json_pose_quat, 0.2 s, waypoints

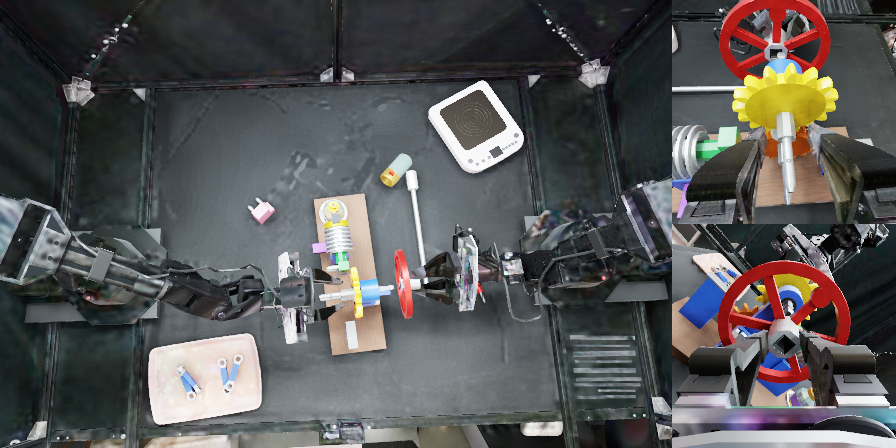R -53 -124 148, -8 100 -3, 65 8 75, 26. L -71 19 162, 7 -90 -42, -100 -8 0, 30. Camera -158 24 1053, 23 -1 -97, -4 -100 0
{"right": {"position": [-0.053, -0.124, 0.148], "rotation": [0.272, -0.223, -0.682, -0.641], "gripper": 0.026}, "left": {"position": [-0.071, 0.019, 0.162], "rotation": [0.366, 0.621, -0.570, 0.396], "gripper": 0.030}}

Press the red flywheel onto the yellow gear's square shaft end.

{"right": {"position": [-0.058, -0.123, 0.154], "rotation": [0.280, -0.219, -0.680, -0.642], "gripper": 0.000}, "left": {"position": [-0.071, 0.020, 0.163], "rotation": [0.363, 0.622, -0.570, 0.396]}}
